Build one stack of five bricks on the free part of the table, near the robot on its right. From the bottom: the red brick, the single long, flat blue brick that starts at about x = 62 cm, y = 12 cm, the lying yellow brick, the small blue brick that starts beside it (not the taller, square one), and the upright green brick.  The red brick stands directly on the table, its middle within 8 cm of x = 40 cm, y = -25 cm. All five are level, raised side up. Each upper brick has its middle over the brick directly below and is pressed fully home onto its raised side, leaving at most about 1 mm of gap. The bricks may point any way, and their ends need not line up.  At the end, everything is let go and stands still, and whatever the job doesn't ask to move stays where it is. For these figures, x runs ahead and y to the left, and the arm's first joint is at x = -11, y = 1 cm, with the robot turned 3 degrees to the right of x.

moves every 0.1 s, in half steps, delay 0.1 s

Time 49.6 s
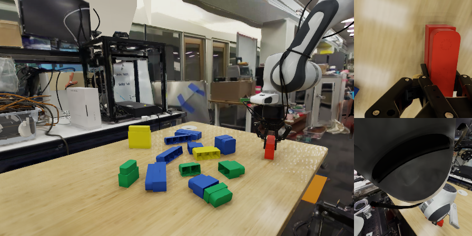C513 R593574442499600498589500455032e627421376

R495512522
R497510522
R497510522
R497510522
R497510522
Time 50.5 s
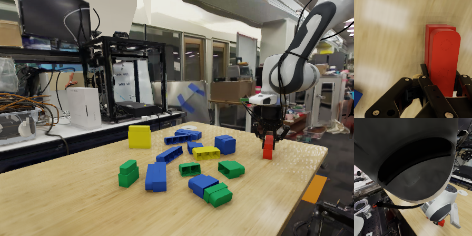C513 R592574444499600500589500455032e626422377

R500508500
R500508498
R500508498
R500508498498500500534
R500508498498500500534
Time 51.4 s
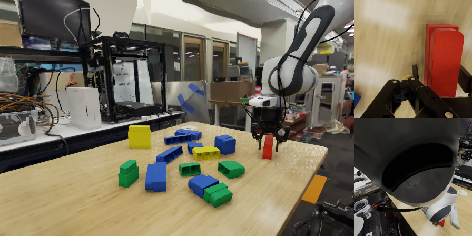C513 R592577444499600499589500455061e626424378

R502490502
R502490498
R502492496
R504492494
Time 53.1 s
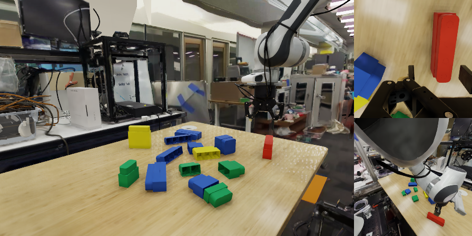C513 R582553443498600491589498455066e626413370

R398498503473504521500
R407506510477504519500
R401512513477504521500
R395514515475504521500
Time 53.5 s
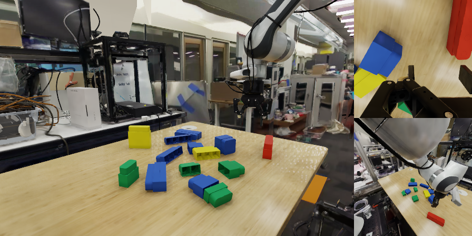C513 R570551442494598481589497454066e623416372

R387514515475506523500
R381514516475506523500
R403516516479506521500
R403518516481506517500
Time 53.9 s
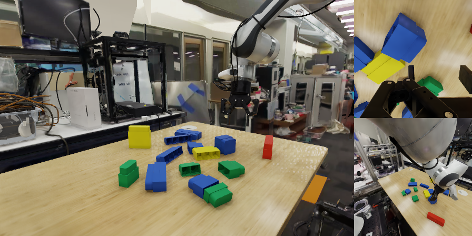C513 R558551441489596473589497454066e621421377

R401518515483506515500
R401516515485508515500
R393516515489508512500
R389516513492510510500
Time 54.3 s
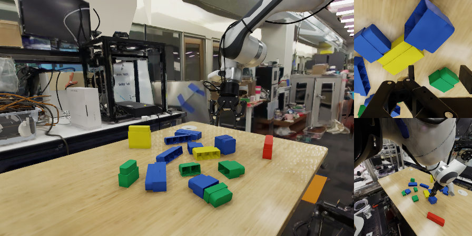C513 R545552442485593467589498454066e616428380

R409516512494508510500
R407516512496510508500
R405520514496510506500
R415518514496510506500
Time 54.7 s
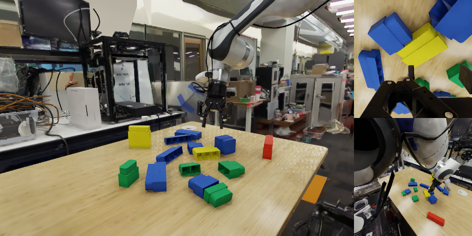C513 R533553442484593467588499453066e609433382

R407524514498508504500
R405530514500508504500
R419530516500508502500
R419534516500508502500
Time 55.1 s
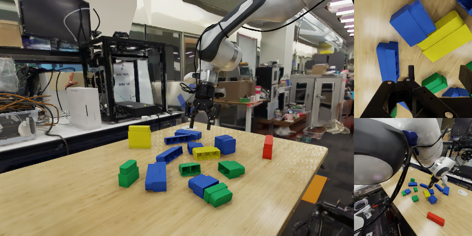C513 R520554441483593468588499452066e603438383

R425536519500508502500
R439534519500508502500
R445534519500508500500
R453534520500506500500
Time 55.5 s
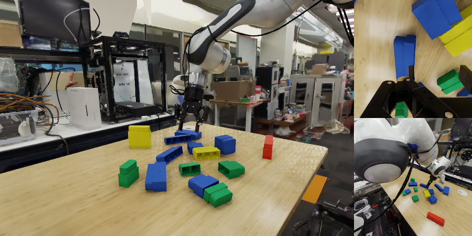C513 R510556441483594469587500450066e596443383

R457532520
R467528518
R473528519
R477526519
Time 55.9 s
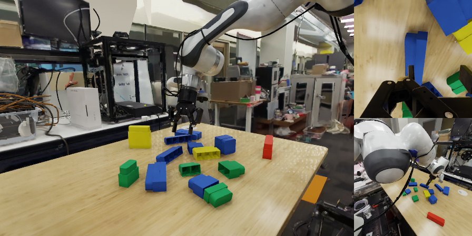C513 R505558441483594469587499450066e592446383

R479526517500506500500
R479526517500506500500
R483524515
R483524515
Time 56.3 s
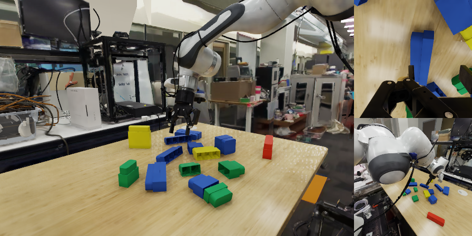C513 R503559442483594470586500450066e591448382

R483524515
R485524515
R489524514
R493522514
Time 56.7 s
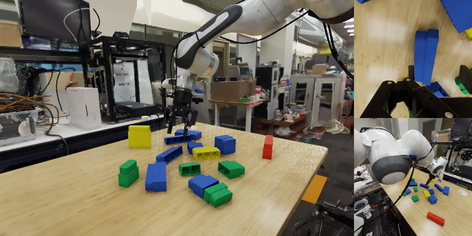C513 R501559442483594470586499450066e589450382

R497520514
R499520514
R499518514
R498518510
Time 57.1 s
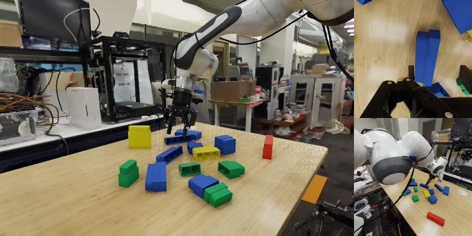C513 R501560442483594470586499449066e588451382

R498514506
R496508504
hold
R498496502
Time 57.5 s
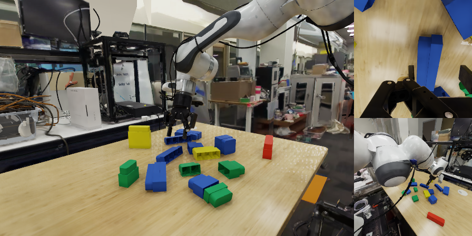C513 R500563443482594470585499448066e588454382

R500494500
R502496498
R504498498
R504498496
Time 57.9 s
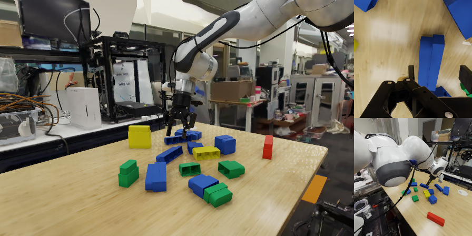C513 R500562444482594470585500448066e588454382

R504498498
R504498498
R504498498
R504498498
R502498498
R502498496
R502498496
R502498496
R502498496
R502498498
R502496498
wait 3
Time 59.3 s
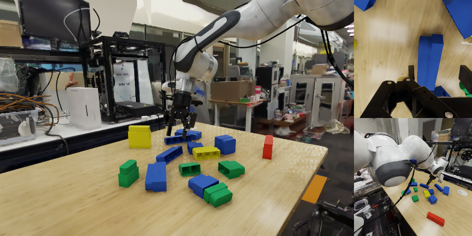C513 R500562443482594470586499448066e588454382

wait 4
R496508500
R494514500
R492528498
R490542498
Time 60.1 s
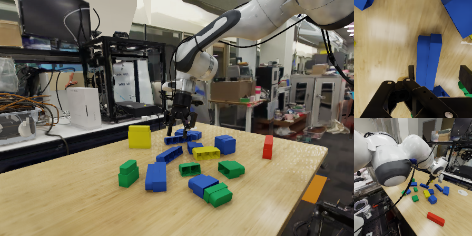C513 R501562443483594469586499448066e588454382

R488556499
R484564503
R482562507
R479554511
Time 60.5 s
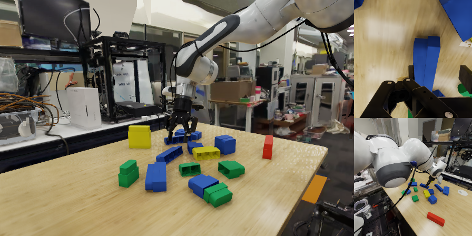C513 R501567441484593468586497448066e587456382

R479546515506500502500
R479540519506500502500
R479536519506500502500
R481534515506500504500
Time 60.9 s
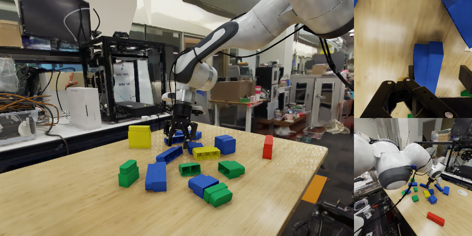C513 R501572440484594468586497449066e586459382

R484532509506502504500
R486532505
R488526503
R490522504
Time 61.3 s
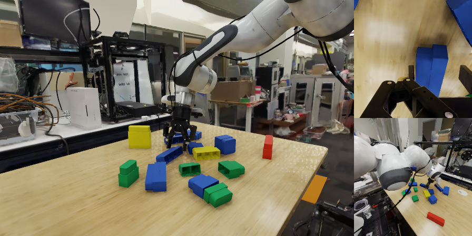C513 R500575440483594469585498448066e586460382

R490518506
R490516508
R490514508
R492514506
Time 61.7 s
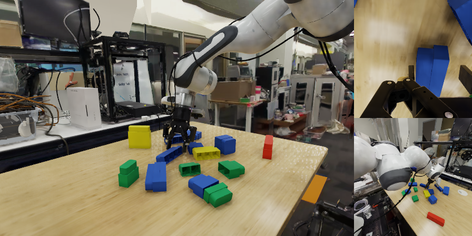C513 R500575440483594470585499448066e586461382

R492510504
R494506504
R496502506
R498500506
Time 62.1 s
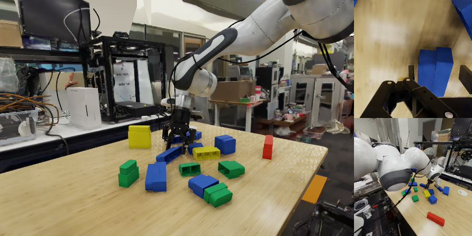C513 R499577440482594471585500448066e586462382

R500498506
hold
hold
hold
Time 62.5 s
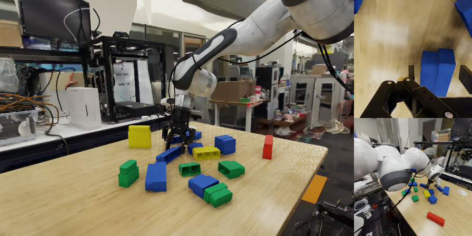C513 R499577441482594471585500448066e585462382

hold
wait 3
R502498498498498500460
R502498498498498500460
R500498498498498500460
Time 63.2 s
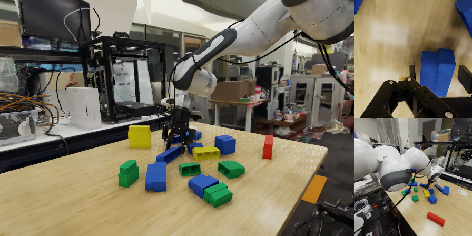C513 R499577441482594471585500448054e585462382

R500500500500498500460
R498500500500498500460
R498500500500500500463
R500500500500500500463
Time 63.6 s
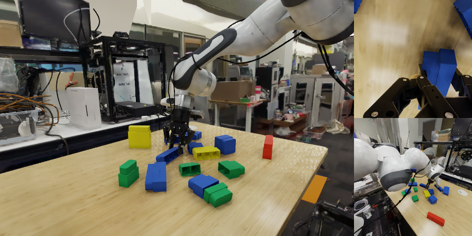C513 R499577441483594471585500448037e585462382

R500500500500500500463
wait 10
R500490500
R500478500
R500450500
R500420498
R512392491508498496490
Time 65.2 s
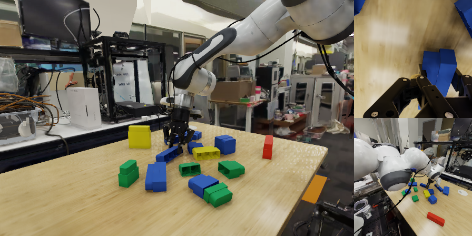C513 R498575442482594471585500448037e585461382

R529376481514496491490
R552386468527494483490
R568404459537494480490
R582424450543494476490
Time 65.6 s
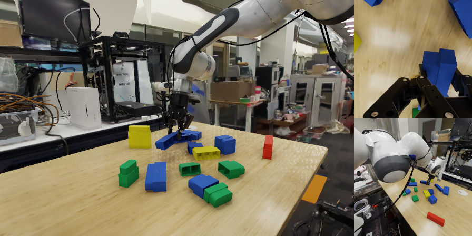C513 R499559443487597481587502451037e587446380

R595440444547494474490
R603446443547494474490
R603448445549494474490
R601448445549494474490
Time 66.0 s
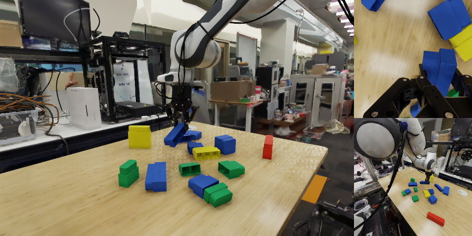C513 R508552440500600504590502457037e588428373

R597450444549494476490
R595452444549494478490
R593456444549494480490
R591460444547494482490
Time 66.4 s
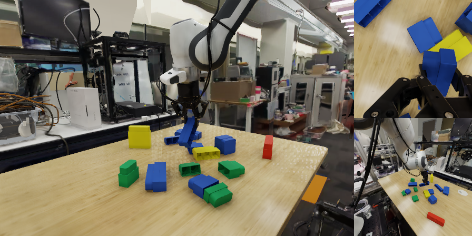C513 R517547437512596527592500462037e586416363

R591462442545494484490
R593464440543494484490
R595466438543492484490
R605468435543492484490
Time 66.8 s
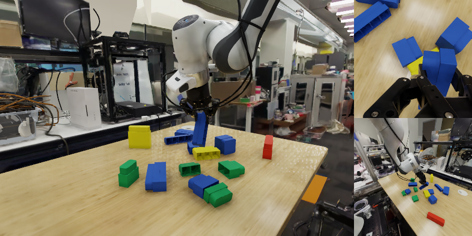C513 R527543433520584551594498467037e583407353

R611468431541492482490
R591474440529494489490
R593478438525494489490
R599480441525492487490
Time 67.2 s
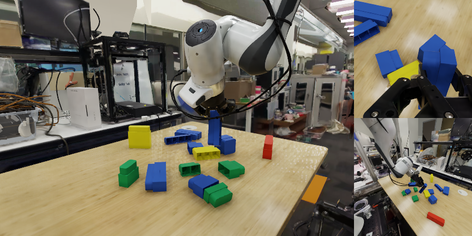C513 R538539428524567570596494472037e582402345

R595484444523494489490
R601492439523492487490
R605496435525490487490
R587500444518494491490
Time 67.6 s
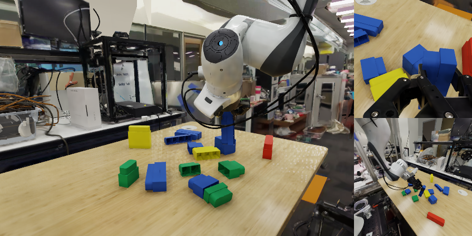C513 R547538424526556579596490475037e583400342

R587508444516494491490
R587510446516492491490
R587520448518492491490
R587532448516492491490e472514495
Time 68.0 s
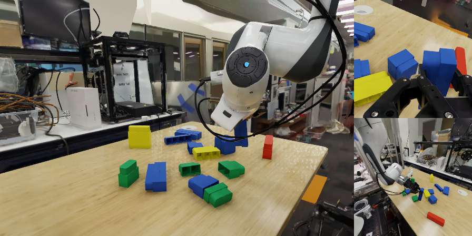C513 R556538420525544586597486479037e581400340

R574546453512494493490e464524502
R562554459508496494490
R548556468
R539556474
